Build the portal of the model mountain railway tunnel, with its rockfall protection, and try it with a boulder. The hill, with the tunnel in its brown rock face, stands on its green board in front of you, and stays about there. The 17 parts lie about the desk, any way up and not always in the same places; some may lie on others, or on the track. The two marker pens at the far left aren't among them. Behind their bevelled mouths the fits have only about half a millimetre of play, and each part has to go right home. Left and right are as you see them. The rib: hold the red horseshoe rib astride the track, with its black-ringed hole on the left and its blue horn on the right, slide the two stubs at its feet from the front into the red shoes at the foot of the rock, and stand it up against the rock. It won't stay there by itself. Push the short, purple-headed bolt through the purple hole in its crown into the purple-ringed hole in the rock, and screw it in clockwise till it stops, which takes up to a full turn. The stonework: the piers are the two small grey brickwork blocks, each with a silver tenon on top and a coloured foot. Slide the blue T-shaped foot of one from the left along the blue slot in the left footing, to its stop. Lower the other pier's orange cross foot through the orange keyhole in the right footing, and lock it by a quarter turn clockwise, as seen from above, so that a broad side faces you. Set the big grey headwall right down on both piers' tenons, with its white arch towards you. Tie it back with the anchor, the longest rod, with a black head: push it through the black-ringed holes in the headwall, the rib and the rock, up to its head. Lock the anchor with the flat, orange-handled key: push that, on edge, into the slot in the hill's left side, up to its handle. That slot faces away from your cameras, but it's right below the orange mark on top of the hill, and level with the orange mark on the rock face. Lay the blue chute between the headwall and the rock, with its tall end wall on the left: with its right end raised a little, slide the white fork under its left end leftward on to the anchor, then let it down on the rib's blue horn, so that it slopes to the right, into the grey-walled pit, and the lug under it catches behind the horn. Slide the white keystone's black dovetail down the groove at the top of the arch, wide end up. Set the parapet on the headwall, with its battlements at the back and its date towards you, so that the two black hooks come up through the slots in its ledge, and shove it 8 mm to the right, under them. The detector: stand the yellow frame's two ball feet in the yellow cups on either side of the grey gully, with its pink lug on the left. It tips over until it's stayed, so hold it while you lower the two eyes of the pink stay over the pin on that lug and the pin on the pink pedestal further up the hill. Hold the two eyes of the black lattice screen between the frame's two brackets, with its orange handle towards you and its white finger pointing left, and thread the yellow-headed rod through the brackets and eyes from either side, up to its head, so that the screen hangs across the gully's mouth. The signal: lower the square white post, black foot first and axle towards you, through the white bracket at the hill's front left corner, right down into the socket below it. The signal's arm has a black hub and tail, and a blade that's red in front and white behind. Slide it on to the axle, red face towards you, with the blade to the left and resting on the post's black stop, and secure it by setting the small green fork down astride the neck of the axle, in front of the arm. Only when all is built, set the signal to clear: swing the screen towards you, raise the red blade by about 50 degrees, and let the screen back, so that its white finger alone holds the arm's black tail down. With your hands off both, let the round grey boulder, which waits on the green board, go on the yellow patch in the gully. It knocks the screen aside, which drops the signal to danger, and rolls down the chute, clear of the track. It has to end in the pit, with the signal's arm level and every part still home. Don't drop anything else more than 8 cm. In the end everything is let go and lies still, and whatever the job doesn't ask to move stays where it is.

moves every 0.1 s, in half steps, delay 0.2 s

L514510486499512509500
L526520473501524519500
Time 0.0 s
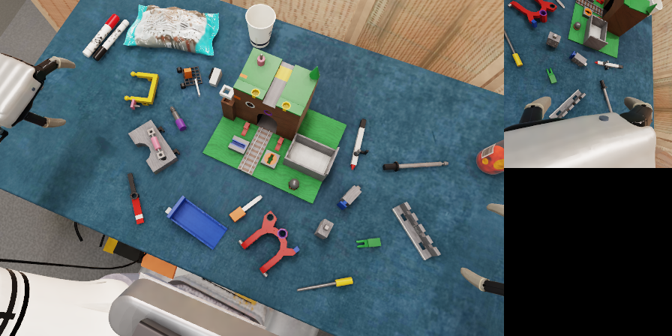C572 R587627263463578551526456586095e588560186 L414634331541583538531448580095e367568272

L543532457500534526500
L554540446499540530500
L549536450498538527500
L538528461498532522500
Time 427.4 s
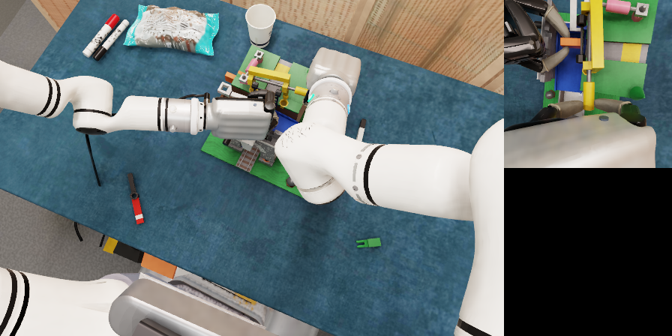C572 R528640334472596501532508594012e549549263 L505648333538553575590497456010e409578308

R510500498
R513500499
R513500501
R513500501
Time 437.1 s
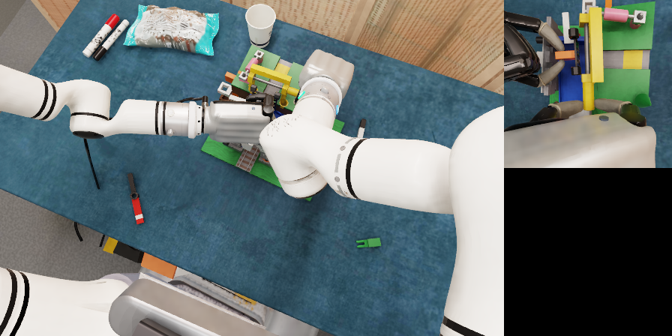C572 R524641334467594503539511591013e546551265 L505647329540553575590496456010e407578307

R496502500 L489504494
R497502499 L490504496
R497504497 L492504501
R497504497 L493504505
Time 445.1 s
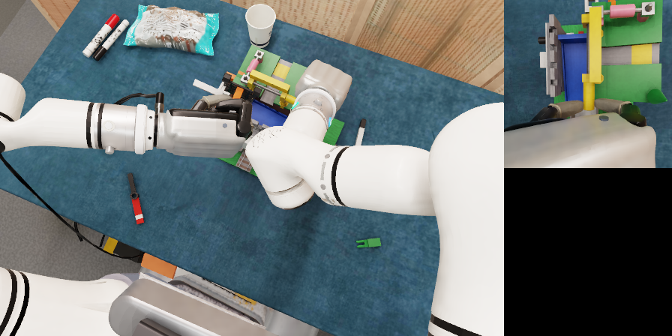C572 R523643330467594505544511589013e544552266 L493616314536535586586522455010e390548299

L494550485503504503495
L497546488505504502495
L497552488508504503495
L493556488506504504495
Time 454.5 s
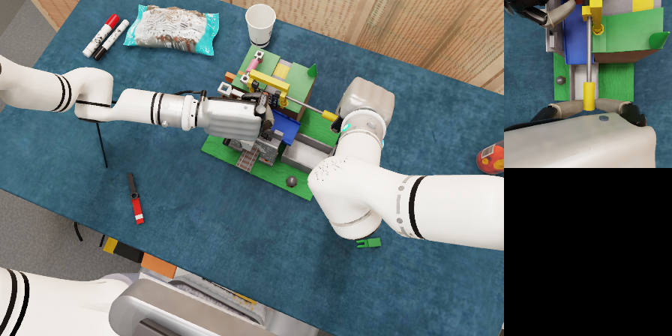C572 R540643321467594504544511589013e558549259 L505648333552546572583494445010e413584307

hold
R500500500499498498492
R500498500
R496498501
R491498504
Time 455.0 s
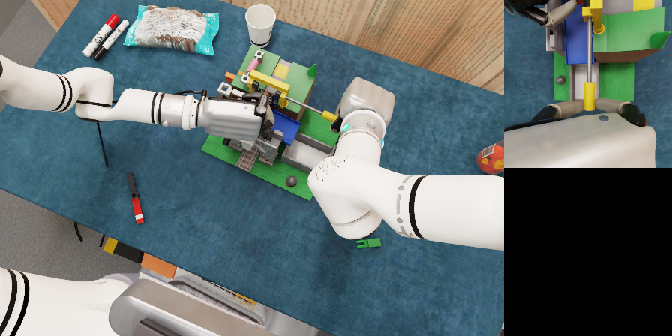C572 R540643321467594504544511589013e558549259 L505648333552546572583494444010e413584307

R489498504
R487498505
R488498507
R486498508
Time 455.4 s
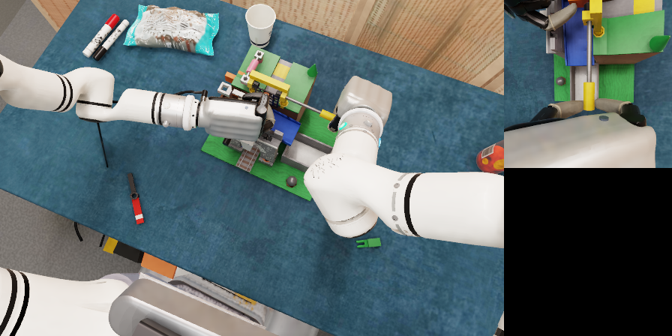C572 R539643322468595504544511589013e557549260 L505648333552546572583494444010e413584307

R484498509
R486498508
R491498506
R494498502
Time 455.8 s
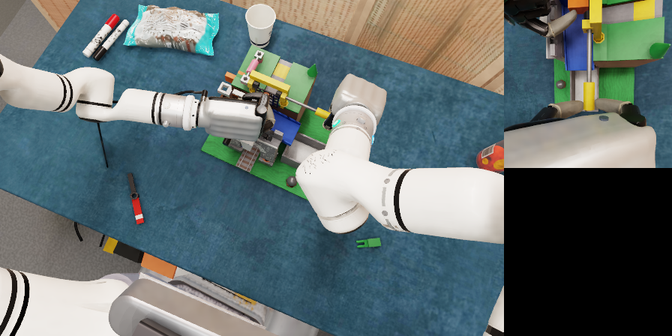C572 R537643323468595504544512589013e555549261 L505648333552546572583494444010e413584307

hold
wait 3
R490498506
R480498510
R477498512
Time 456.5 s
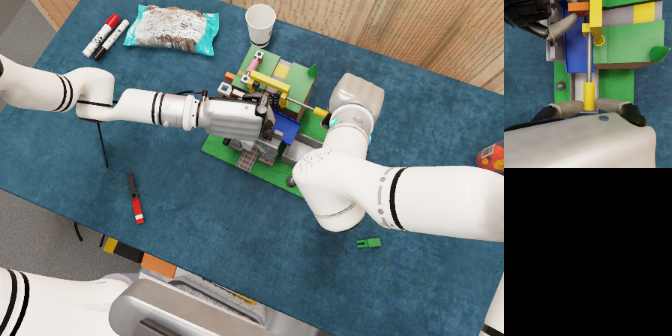C572 R536643323468595504544511589013e554550261 L505648333552546572583494444010e414584307

R477498512
R478500511
R480500510
R485498506
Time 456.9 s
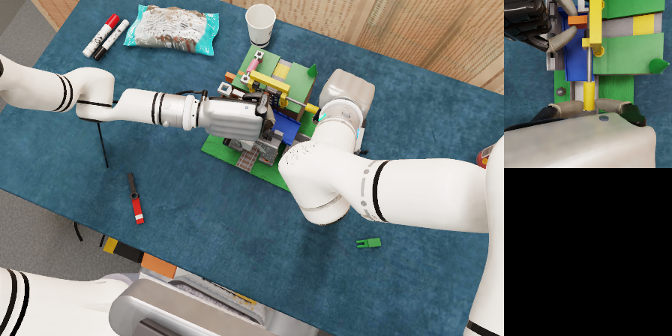C572 R531643326468595504544511589013e551550263 L505648333552546572583494444010e414584307

R489498504
R489500504
R488500507
R489500504
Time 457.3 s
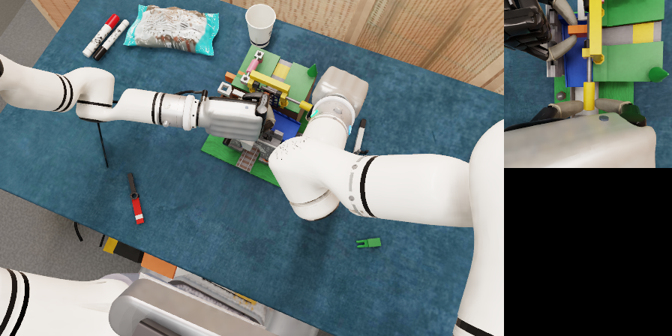C572 R529643327468595504544511589013e549551264 L505648333552546572583494444010e414584307

R489500504
R489500504
R493498503
R493498503
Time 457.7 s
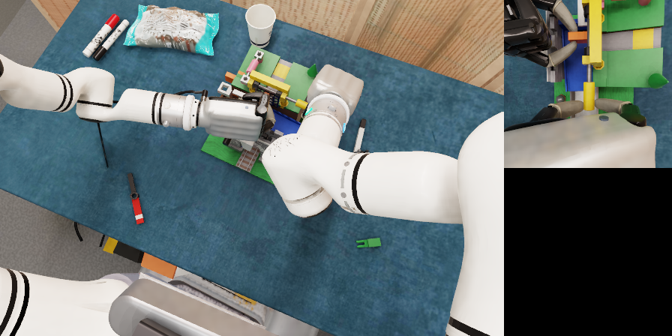C572 R528643327468595504544511589013e548551264 L505648333552546572583494445010e414584307

R493498503
R494498502
R494500502
R492500501
R494500502
R494500502
R494500500
R499500498
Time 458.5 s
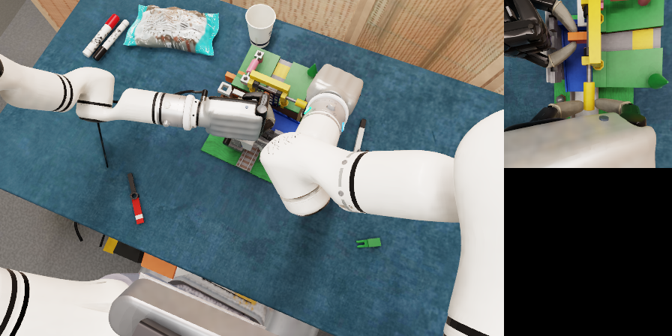C572 R527643328468595504544511589013e547551264 L505648333552546572583494445010e414584307

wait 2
R496500501
R493500503
R491500504
R491502504
R494502502
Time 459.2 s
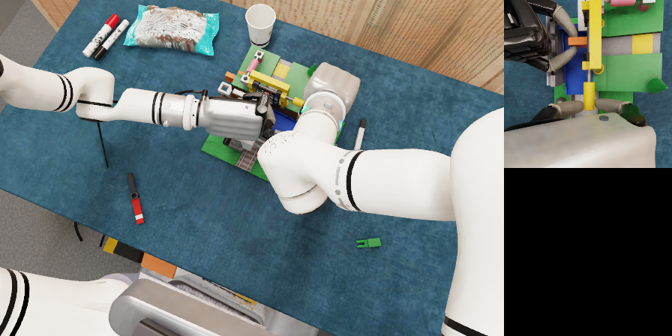C572 R526643329468595504544511589013e546551265 L505648333552546572583493445010e414584307

hold
hold
hold
R498500501
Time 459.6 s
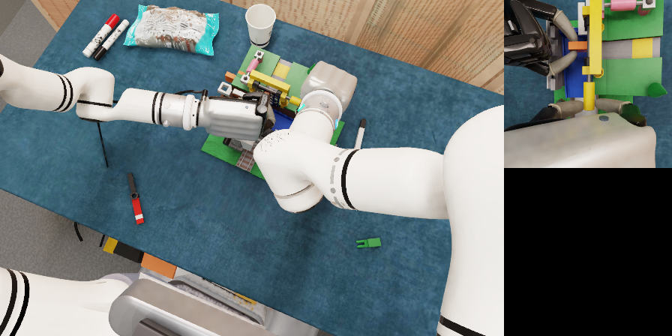C572 R525643329468595504544511589013e545552265 L505648333552546572583493445010e414584307

R493500503
R489500504
R489502504
R493502503
hold
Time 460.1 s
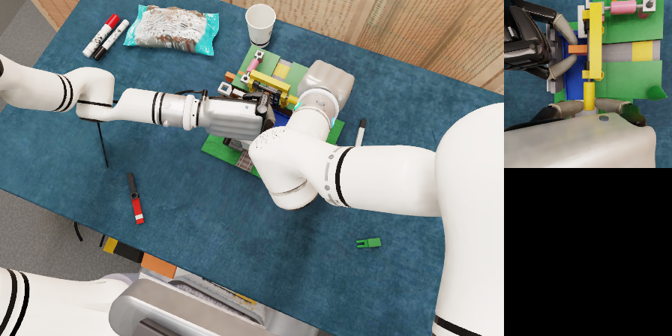C572 R523643330468595504544511589013e544552265 L505648333552546572583493445010e414584307

hold
hold
R500500500
R498500501
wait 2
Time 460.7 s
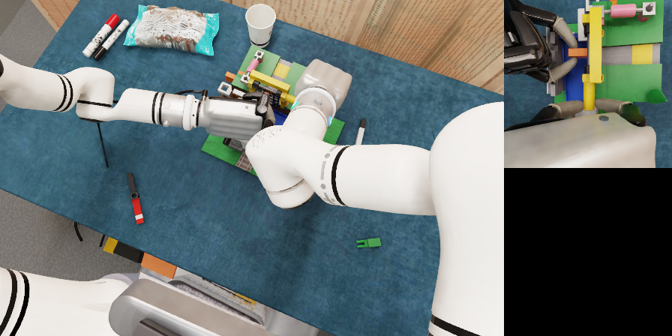C572 R523643330468595504544511589013e544552266 L505648333552546572583494445010e414584307

hold
hold
hold
R496500501
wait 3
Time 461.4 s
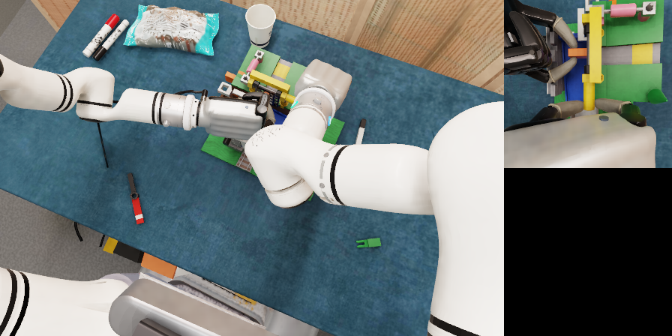C572 R523643330468595504544511589013e543552266 L505648333552546572583494445010e414584307

hold
R498500501499498498519 L499500498500500500518
R498500501499498498519 L499500498500500500518
R498500501500500500511 L500500500500500500510
R509498501
R509498501
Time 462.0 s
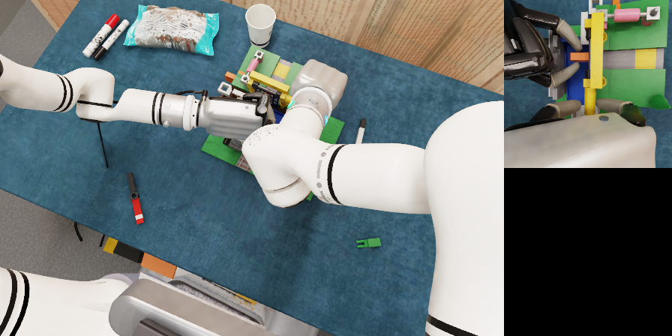C572 R521643330468595503543512590019e543552266 L505648333552545572583494445015e413584307

R506500500
R510484498 L487490484
R514466499 L476480467
R522460500 L458474459490494497500
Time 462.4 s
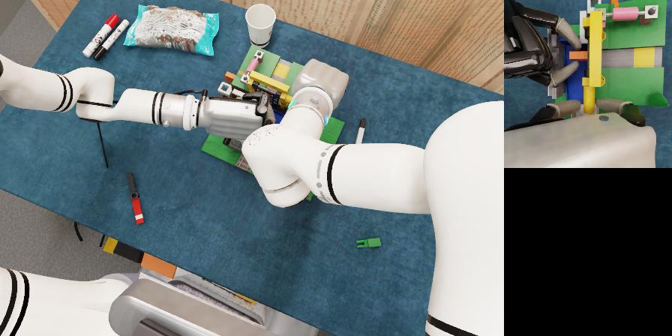C572 R523642330468595503543511589019e544551265 L505647332552545572583494444015e411582307

R523464499 L446472457485488495500
R544500497 L417476460473476491500
R561534497500498500500 L395480462461466490500
R576560491501494493500 L382490474459462488500
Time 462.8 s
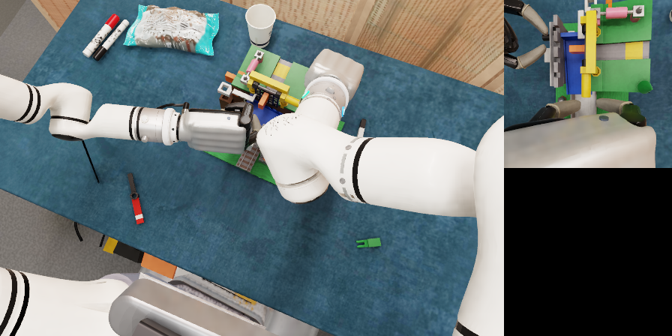C572 R528636331468595504543511589019e549548263 L494642322548551571587484453015e399578304

R574566492504490488500 L383496482458464487500
R572570486503486486500 L383502488458464487500
R574568486502486484500 L387500491460462486500
R574568481502488484500 L388504495460462486500
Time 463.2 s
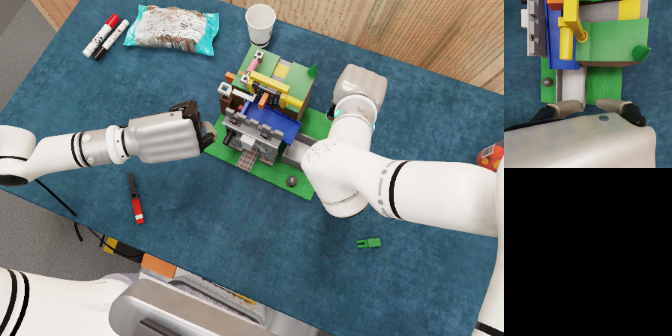C572 R543649329474596505539506592019e557556260 L470640318536568563593466484015e383575294

R572568480503488486500 L389506497458462487500
R570568476504488488500 L393506502458464487500
R570568476503490490500 L394506504460464486500
R563572475500494494500 L399508506461462488500
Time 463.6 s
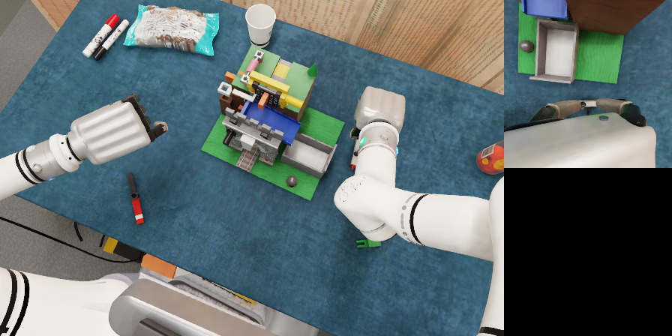C572 R558662325483598506532500595019e564567256 L448641317529583548588457521015e374572284

R556572478 L403510506461462488500
R535564484 L427508506465468488500
R520556490 L446506504468472491500
R505530496 L475502501483484496500
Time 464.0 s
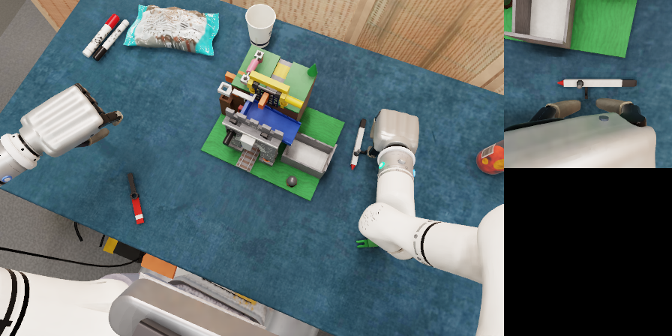C572 R570676321485599506530499595019e567578251 L430643318528591530574460554016e370567279

R501512497 L489502500496494501500
hold
hold
hold
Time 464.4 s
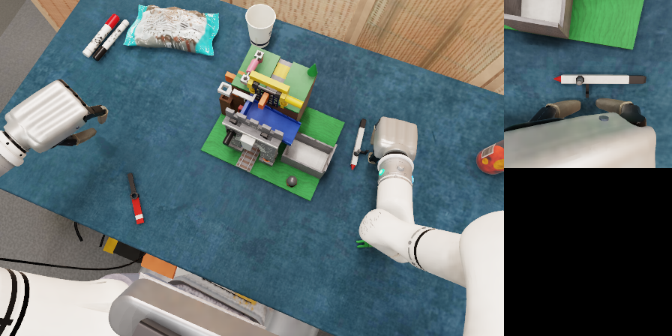C572 R570680321485599505529499596019e566583250 L427643318528593525569462562016e369564277

hold
R497512499500500500492
R496522500500500500492
R497526497
R499518498
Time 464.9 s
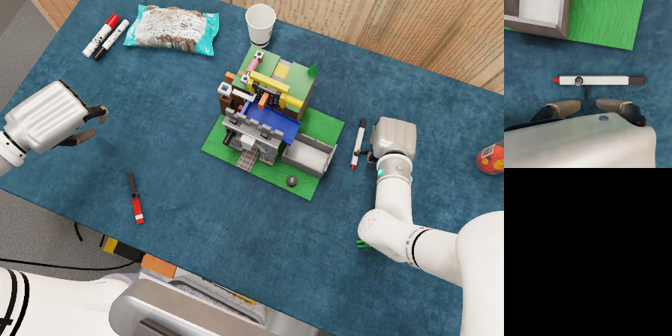C572 R570682321485599505529499596019e566584250 L427643318528593525569463562016e369564277

R500514500
R498514501
R497516499
R499516498
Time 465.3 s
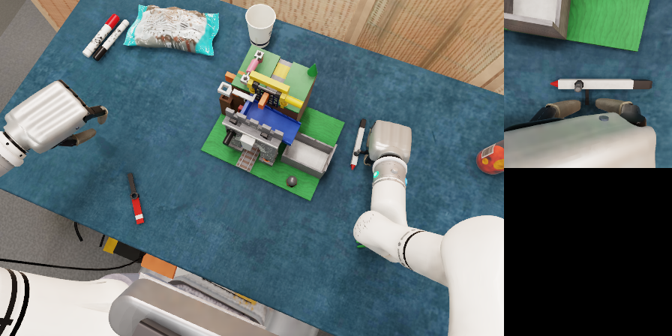C572 R569685321485599505529499596018e564588249 L427643318528593525569463562016e369564277

R499514498
R500508500
hold
hold
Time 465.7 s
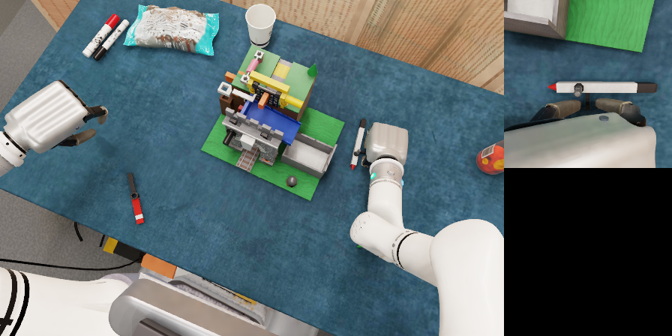C572 R569688321485599505529499596018e563590249 L427643318528593525569463562016e369564277

hold
hold
R501500497500500500485
R499500498500500500485
R500500500
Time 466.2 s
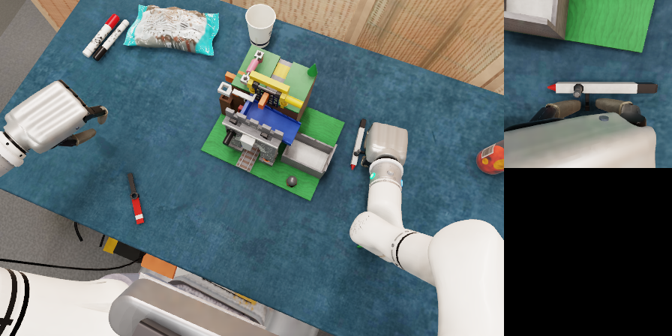C572 R569688321485599505529499596003e563590249 L427644318528593525569463562016e369564277

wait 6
R500490500 L516502498488500486506
R500478500 L533504496474498472506
R501470502 L548504491466498464505
R500468504 L557504486463498461500
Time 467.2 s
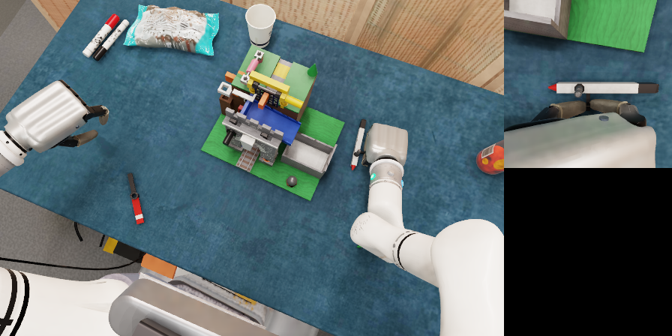C572 R569686320485599505529500596003e563588249 L430644317537591516564462567018e370565279

R497464503 L562502484460500460500
R497458503 L564498483460500460500
R494450502 L565496480461500462500
R492446501 L565494478458500461500
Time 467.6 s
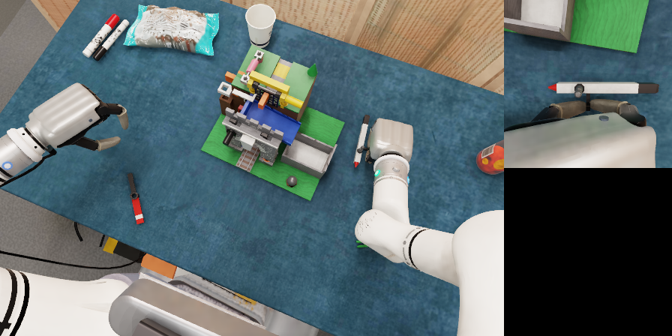C572 R569679320485599505529500596003e566581251 L442644314563578492552466578018e372569282

R487440499 L566492478457500461500
R484438498 L565492480457500463500
R480436499 L566488478455502464500
R478438498 L565486478455502464500
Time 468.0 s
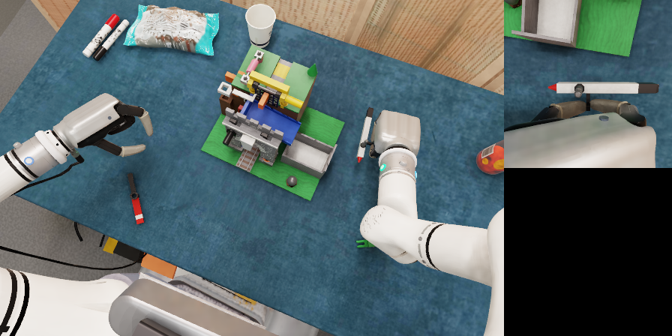C572 R567668320485599505529500596003e568571252 L454642309581551471544480588018e376575286

R475438497502502499500 L565484478455502464500
R474440495504504499500 L565486478455502464500
R474440493504508494500 L563484479454502467500
R473440491504510490500 L562484477452502467500
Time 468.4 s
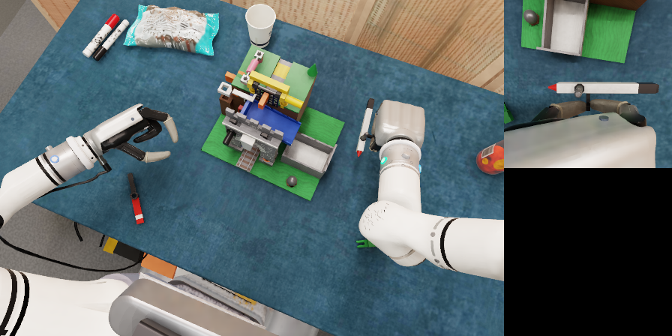C572 R562656319486599506530498595003e567562254 L467639305590515459541499591018e380581289

R470440488502512488500 L562482477452502467500
R471442488497514486500 L562484477451502468500
R473446485490512487500 L561484480451504470500
R474450484486510486500e459458516 L558484479452504472500
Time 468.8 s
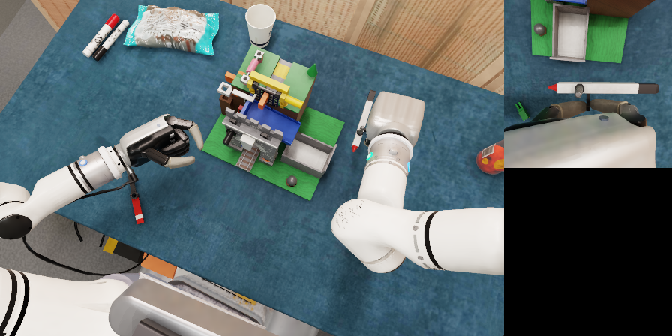C572 R557644316497600506537496593003e562554258 L479635301589479460544522587018e385587291

R478458483480508487500 L558484479450504473500
R477464486478504487500 L558484479448504473500
R482470488476502488500 L558484479447504474500
R485474489477500490500 L558486479447504476500
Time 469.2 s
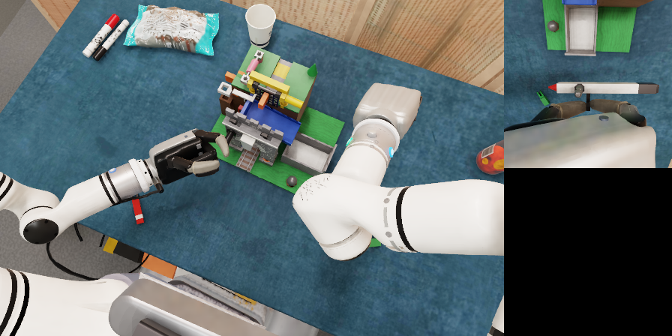C572 R553635312508599492541504591003e554546261 L490632297581449472552542574018e392593293

R485478489477498490500 L558488479448506478500
R487480488477496490500 L558488479446506478500
R487482488477496492500 L558488479445506481500
R489484489477496492500 L558488479445506481500
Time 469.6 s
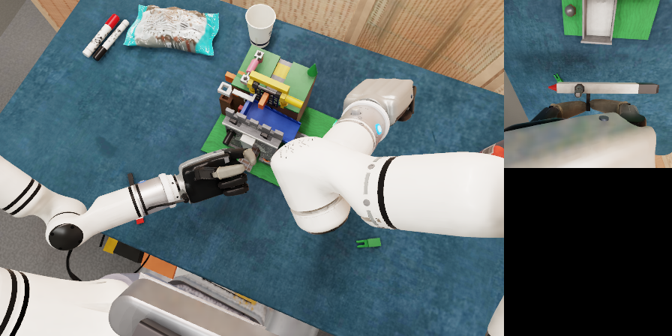C572 R551631310518595474540517590003e548539261 L501630294570429495563558552018e399598294

R487486490477494490500 L556490480446506483500
R487486490478492489500 L558492477444506484500
R488488487478492489500 L558494477443506486500
R490490485477492490500 L558494477444508488500
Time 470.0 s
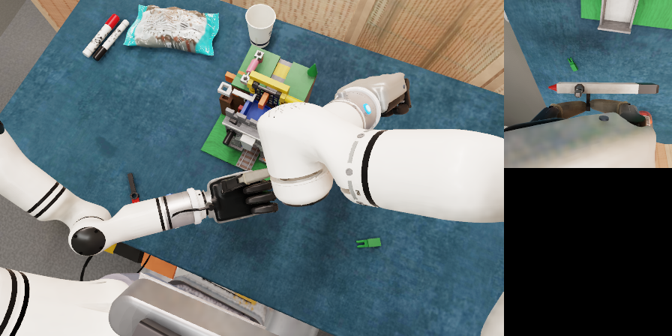C572 R549628307528587459538529588003e544535261 L512628290561425523572566524018e405602295

R490490485478492489500 L558494479442508491500
R489490483478490489500 L561492480443508493500
R490488476484494493500 L561492480442508495500
R490486470492498497500 L560492483442508495500
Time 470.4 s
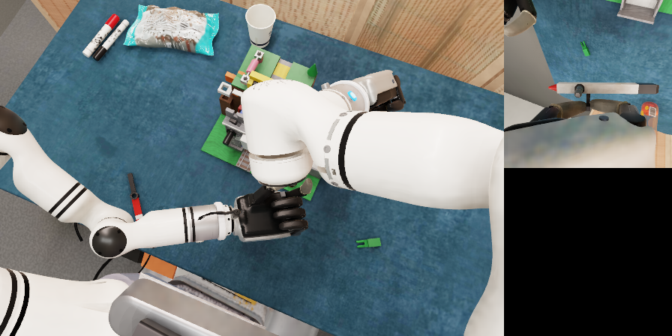C572 R548625304540575448535541585003e540534261 L524628287558436551577564492018e412603295

R494486468 L556490490447508497500
R494488470 L552488496456508498500
R498492484 L530492499476506499500
R498496494 L511496500494502500500
